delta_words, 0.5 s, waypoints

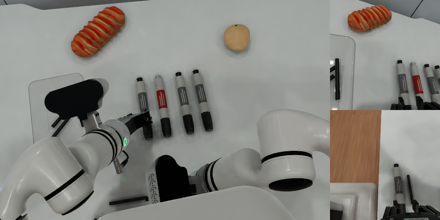R -21 703 85, -49 87 -8, -15 0 99, 31. L -57 720 270, 21 81 54, 93 -34 15, 28. Camera 774, 0 93 37, 100 0 0

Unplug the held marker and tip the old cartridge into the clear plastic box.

R right 1 tipaway 0 open 1 L up 4 near 4 tipaway 0 close 1
